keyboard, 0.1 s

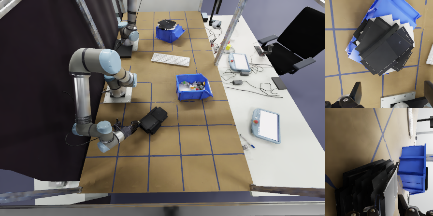R -183 919 390, 62 40 68, 27 -92 29, 28. L 54 598 1730, -9 96 -28, 5 -27 -96, 87. Camera 1018, -1 87 49, 100 1 0

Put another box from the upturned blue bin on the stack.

R> a4 s4
